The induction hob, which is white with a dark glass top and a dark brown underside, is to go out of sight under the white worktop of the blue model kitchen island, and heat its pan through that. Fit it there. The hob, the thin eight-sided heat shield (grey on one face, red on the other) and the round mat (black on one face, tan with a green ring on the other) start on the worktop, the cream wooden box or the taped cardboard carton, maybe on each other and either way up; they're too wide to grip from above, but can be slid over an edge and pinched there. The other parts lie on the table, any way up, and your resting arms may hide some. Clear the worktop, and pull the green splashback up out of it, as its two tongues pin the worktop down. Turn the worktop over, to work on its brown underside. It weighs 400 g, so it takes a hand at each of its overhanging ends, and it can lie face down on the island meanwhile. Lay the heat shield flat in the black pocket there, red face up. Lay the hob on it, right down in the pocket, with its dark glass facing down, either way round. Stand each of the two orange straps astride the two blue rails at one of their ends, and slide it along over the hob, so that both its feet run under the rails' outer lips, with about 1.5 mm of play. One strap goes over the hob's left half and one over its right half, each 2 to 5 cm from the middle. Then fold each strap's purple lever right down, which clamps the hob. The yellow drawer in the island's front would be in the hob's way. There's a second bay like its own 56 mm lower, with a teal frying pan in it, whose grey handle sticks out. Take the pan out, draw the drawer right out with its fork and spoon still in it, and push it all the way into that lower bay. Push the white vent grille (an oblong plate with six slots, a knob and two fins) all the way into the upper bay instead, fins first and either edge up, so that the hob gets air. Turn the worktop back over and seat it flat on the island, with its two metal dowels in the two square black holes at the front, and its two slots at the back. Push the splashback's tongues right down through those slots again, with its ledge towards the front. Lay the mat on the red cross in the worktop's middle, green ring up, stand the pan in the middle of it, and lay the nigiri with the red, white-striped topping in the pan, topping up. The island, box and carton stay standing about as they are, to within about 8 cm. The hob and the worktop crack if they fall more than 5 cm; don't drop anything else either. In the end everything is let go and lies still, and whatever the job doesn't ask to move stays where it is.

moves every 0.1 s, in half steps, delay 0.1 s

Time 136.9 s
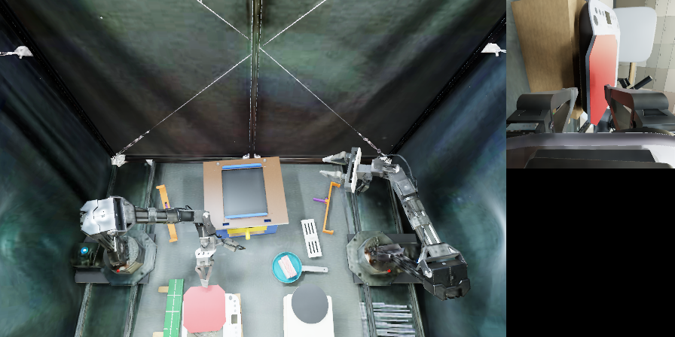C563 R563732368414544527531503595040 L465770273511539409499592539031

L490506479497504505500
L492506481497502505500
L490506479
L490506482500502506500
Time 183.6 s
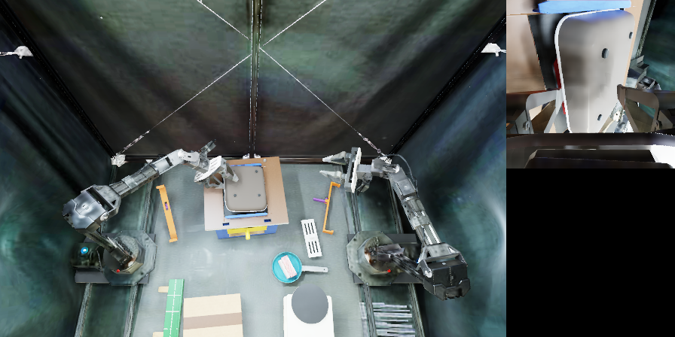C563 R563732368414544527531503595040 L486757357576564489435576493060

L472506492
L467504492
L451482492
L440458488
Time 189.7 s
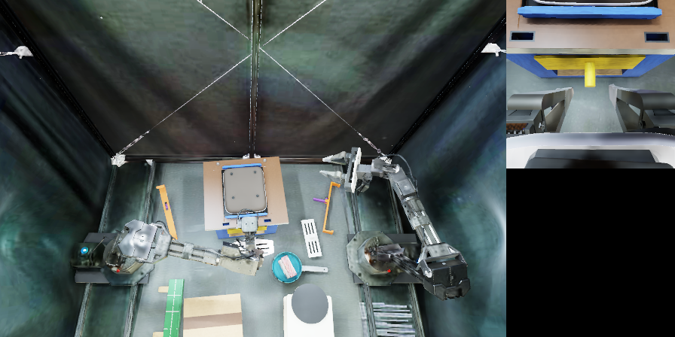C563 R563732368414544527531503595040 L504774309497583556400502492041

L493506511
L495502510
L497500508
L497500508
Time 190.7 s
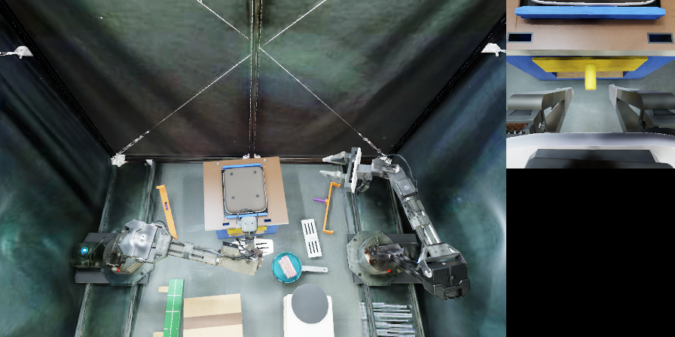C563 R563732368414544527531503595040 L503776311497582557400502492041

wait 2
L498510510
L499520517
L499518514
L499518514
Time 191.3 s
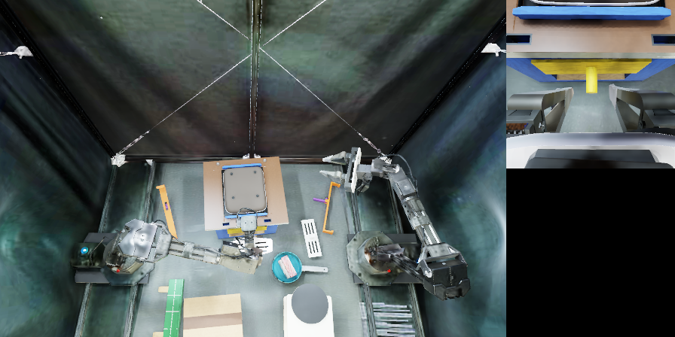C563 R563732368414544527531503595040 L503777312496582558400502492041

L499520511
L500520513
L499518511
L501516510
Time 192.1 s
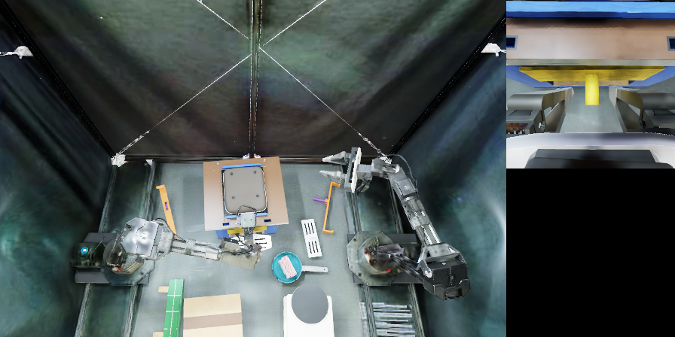C563 R563732368414544527531503595040 L502783316496582558400502491041

hold
hold
hold
L502502499500500500475
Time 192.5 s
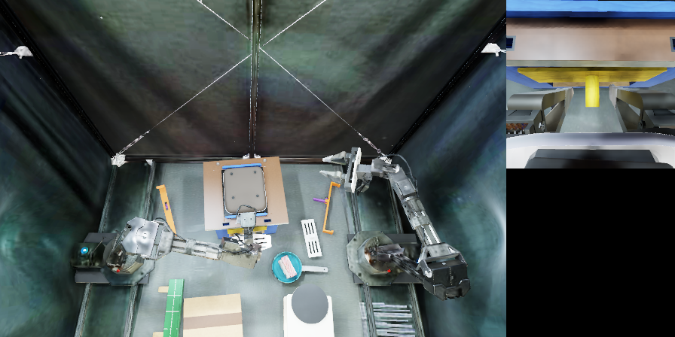C563 R563732368414544527531503595040 L502783317496582558400502491041

L502500499500500500475
L502500499500500500470
L502500499500500500482
L501500502500500500487
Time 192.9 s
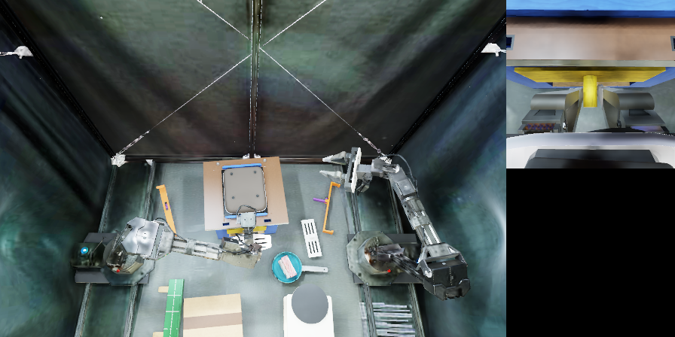C563 R563732368414544527531503595040 L502784317496582558400501492014

L502498499500500500487
L502498499500500500487
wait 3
L503496485
L504494465
L506494437
L510494410
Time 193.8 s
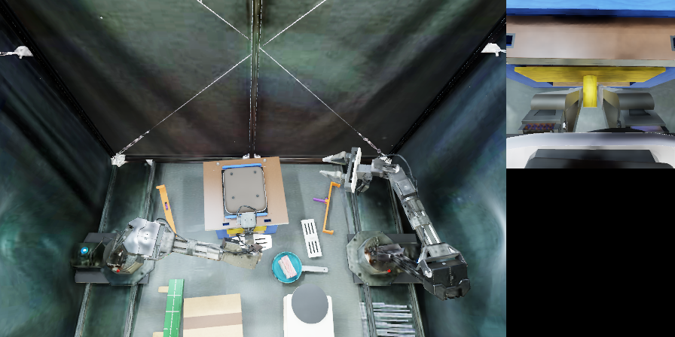C563 R563732368414544527531503595040 L503784316495581558401501490014

L507494425
L508496427
L512496424
L512496419
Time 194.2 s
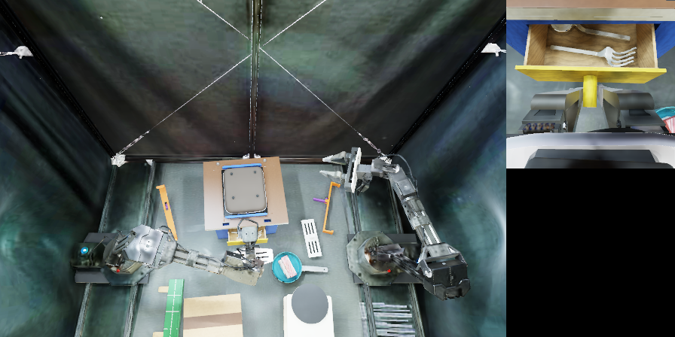C563 R563732368414544527531503595040 L504784304495581558400501490014

L511494414
L509492424
L509494434
L510494450
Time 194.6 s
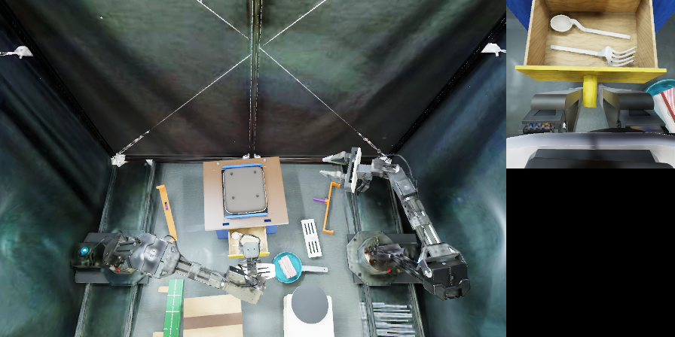C563 R563732368414544527531503595040 L505784292495581558400500490014

L507496459497502497490
L508506475489496496490
L508518482485492495490
L509514489488494495490
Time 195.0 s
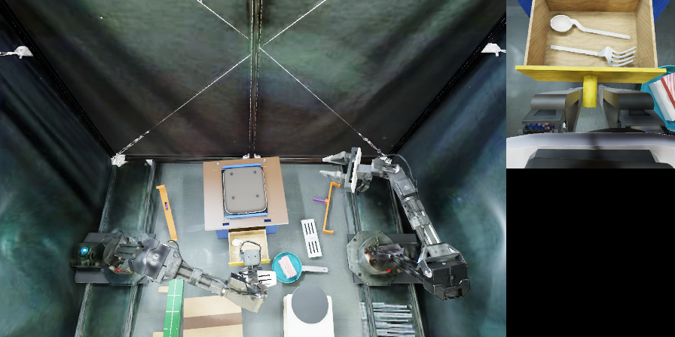C563 R563732368414544527531503595040 L506786286494583555401500489014

L509514498488494495490
L507516499488492495490
L507516499488492495490
L503512500492494499490
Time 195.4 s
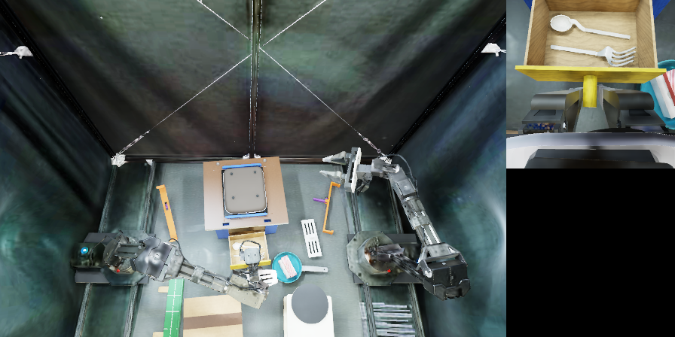C563 R563732368414544527531503595040 L507788286494586550401502485014

L503512500492496499490
L503512500492494497490
L504512499492494497490
L503514500490494498490
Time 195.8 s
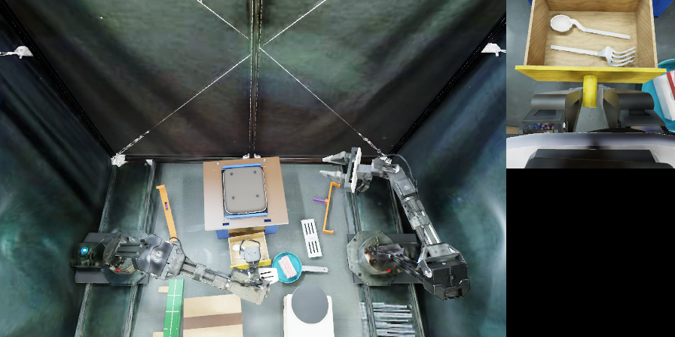C563 R563732368414544527531503595040 L507791286493589546402502482014

L501510502493496498490
L501504502
hold
hold
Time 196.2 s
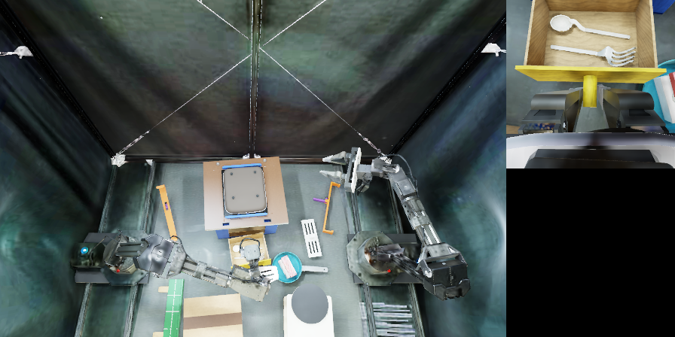C563 R563732368414544527531503595040 L508792286493590543402502480014

hold
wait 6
L499496508
L499496514499496498490
L499494517
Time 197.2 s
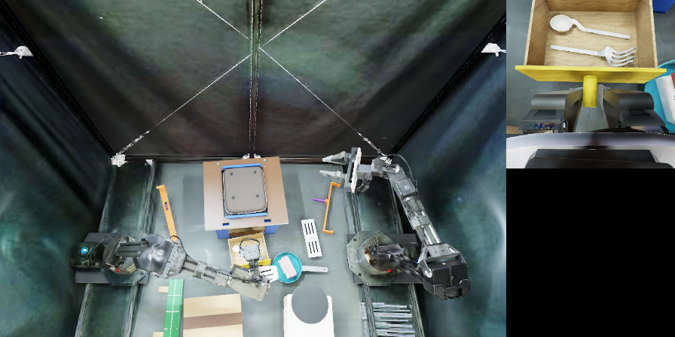C563 R563732368414544527531503595040 L508793287492590542402501479014

L500492518
L501488510
L503486503
L503472500
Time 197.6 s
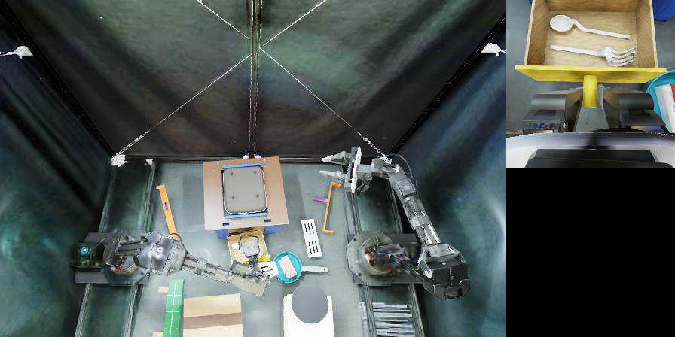C563 R563732368414544527531503595040 L507793289491590542403502477014

L502462499
L503464497
L506474498
L507488496
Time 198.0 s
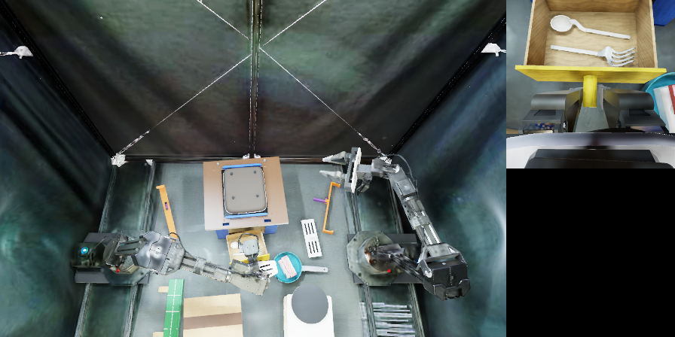C563 R563732368414544527531503595040 L507790290490590542403501477014

L509494498
L509494498
L506494498
L504494499
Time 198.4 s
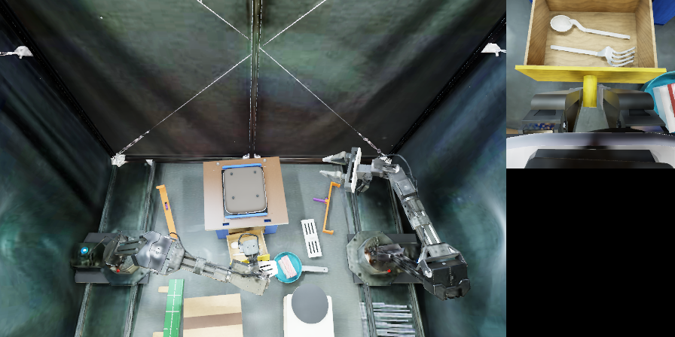C563 R563732368414544527531503595040 L507790289491590542403501477014

L504494499
L504494499
L504494499
L504494499
L504494499
L504494499
L504494499
L504494499
L502494499
L500496500
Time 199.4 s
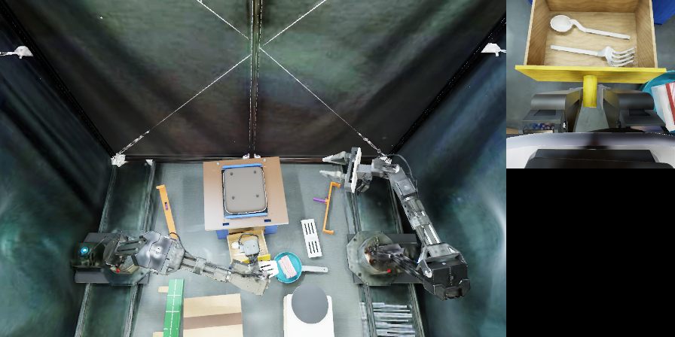C563 R563732368414544527531503595040 L507790289492590542403502477014

L502496499
L500496500
L500496500
L500496500
hold
L501502504504500502490
L501508510507498502490
L505512515510500502490
L506518516511500504490
L513518512510500502490
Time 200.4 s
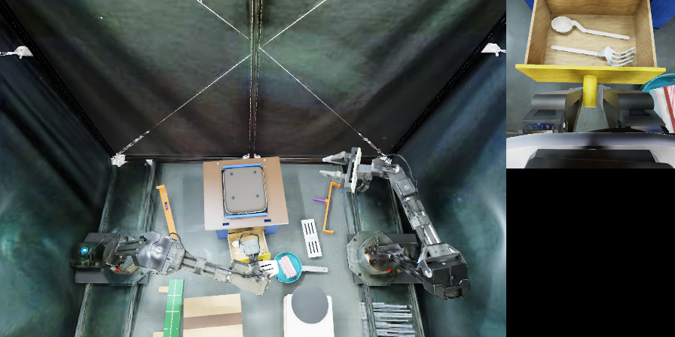C563 R563732368414544527531503595040 L508790291492589544403502477014

L516518510507498502490
L514514507
L508512506
L502514511504500502490
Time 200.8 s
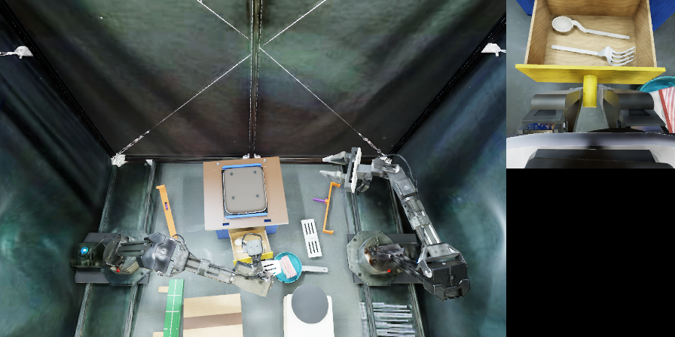C563 R563732368414544527531503595040 L510791292491588547403503477014

L503516519
L497520524508502503490
L492522528510504505490
L491522529510504505490
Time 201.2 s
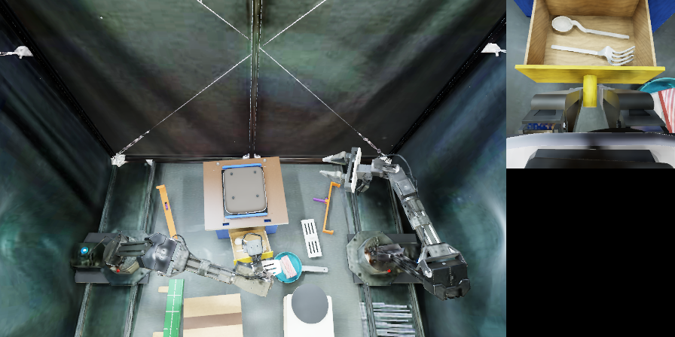C563 R563732368414544527531503595040 L510792293491587549403503478014

L489520528508506503490
L490518525508506503490
L490514522507508502490
L490512519505506503490
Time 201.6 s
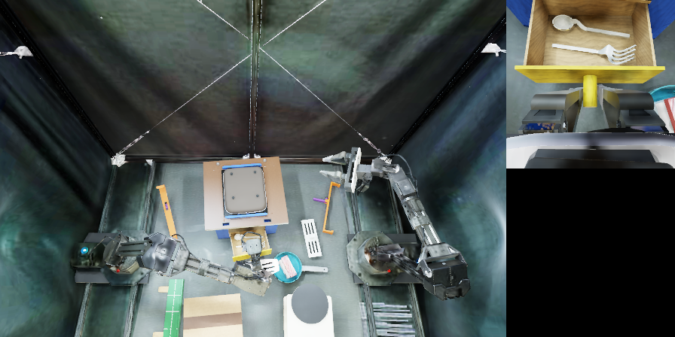C563 R563732368414544527531503595040 L509794296492584553402503481014

L492508512
L495506510
L495504507
L495504507
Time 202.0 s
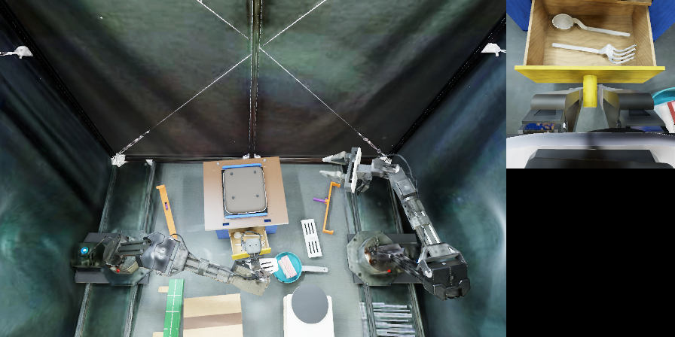C563 R563732368414544527531503595040 L508795297493584554402503483014

L495506507
L497504505
L495504507
L497504505
L497504505
L497504505
L497504505
L498504504
L498504504
L498504504
L498504504
L498504504
L498504504
L498504504
L498504504
L498504504
L498504504
L498504504
L498504504
L498504504
L498504504
L491508521503504500490
L484510537506508500490
L479508547506508500490
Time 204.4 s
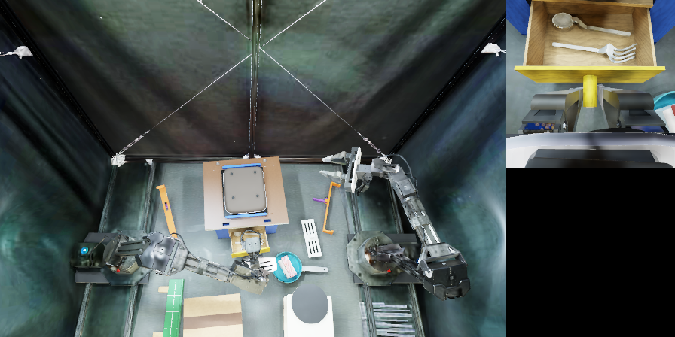C563 R563732368414544527531503595040 L506797300494583556401502486014

L481504548504508499490
L486502549502506499490
L491500548
L494498539
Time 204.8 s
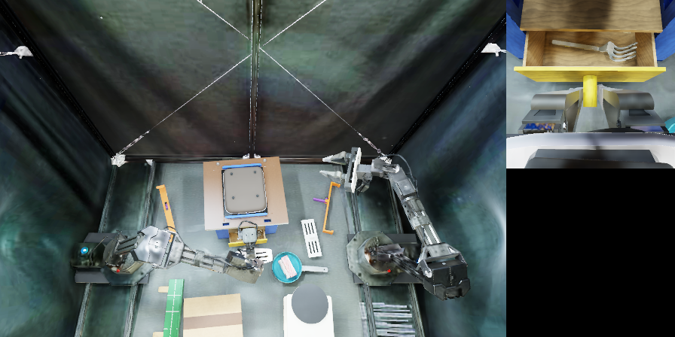C563 R563732368414544527531503595040 L504798309495582558401502489014

L495498531
L497498524
L497498518
L497498515
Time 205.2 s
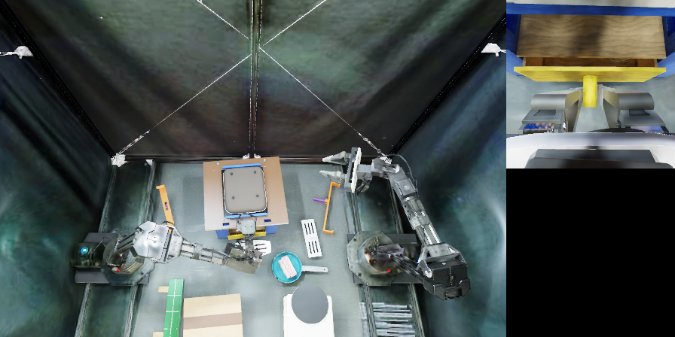C563 R563732368414544527531503595040 L503798315495582557401502489014

L498498513
L499498508
L498498510
L498498510
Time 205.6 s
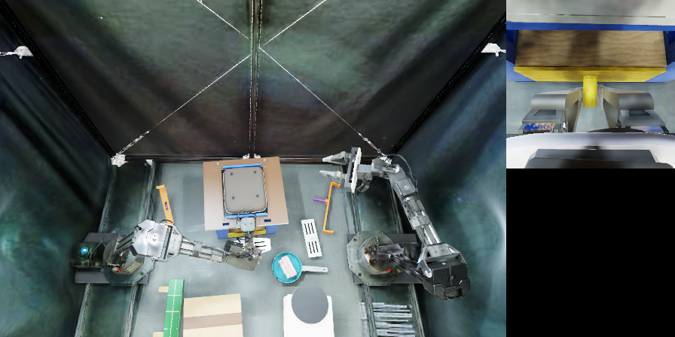C563 R563732368414544527531503595040 L503798317496582557401502490014

L500498506
L500498500
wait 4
R503524485499496493500 L499498498503498500514
R507548468498492486500
R508564454499488480500 L500500497502500499515
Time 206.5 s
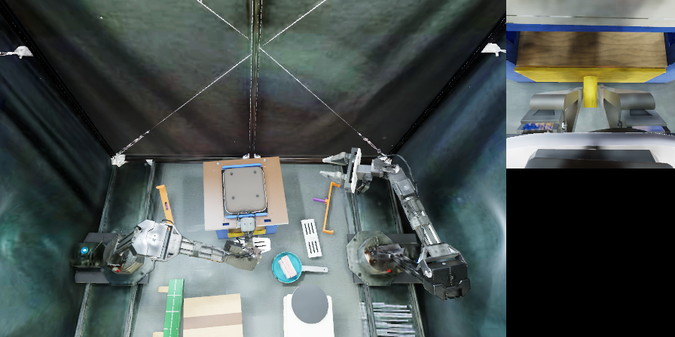C563 R563734367415546526531503595040 L502798317495582558401502490020

R508566448499486480500 L505502490499500498505
R507566447499486480500 L507486471499500498508
R508568448497486479500 L508468451499500498506
R508564451499486480500 L509450434496504498500
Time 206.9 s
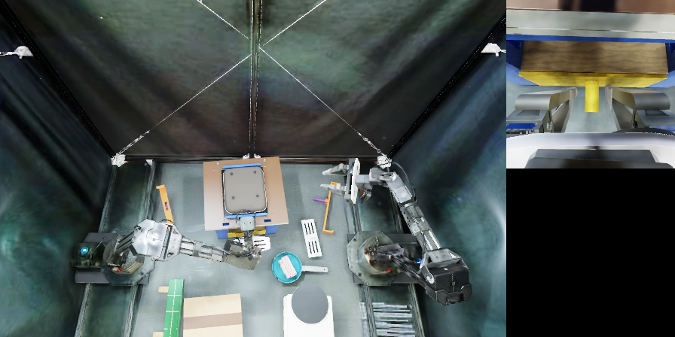C563 R565746359420557519523501597040 L502796317493581559401501487035

R508558457498488483500 L510436423495508497500
R507548465498490486500 L507438425495508497500
R507544465500490487500 L494434453492514499500
R507544468500490487500 L479430476487522503500
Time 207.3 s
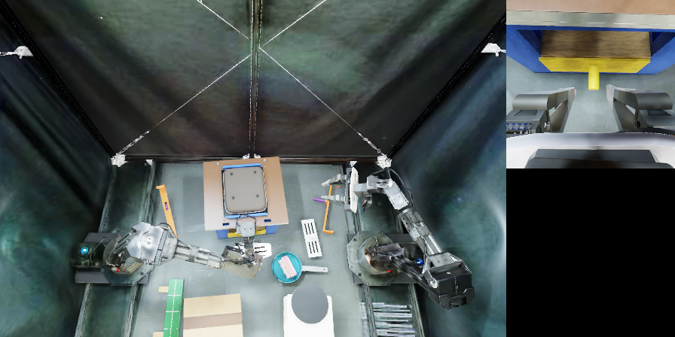C563 R566754353424563514518500598040 L502787309494582557401501490035

R507546465500490487500 L469424492484524503500
R505534475499492490500 L473448497487516503500
R505534475499492490500 L468454509490514503500
R507538471501492489500 L462454517488518505500
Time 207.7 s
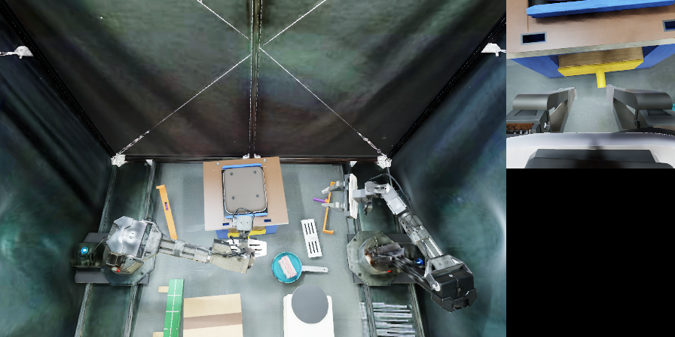C563 R567760349427568511514499599040 L497775309499586552400498501035

R508544467500490487500 L457444524487522503500
R505534475499492490500 L469460516489516502500
R506534476499492490500 L467466520489514502500
R508540472498492489500 L464468526490518503500
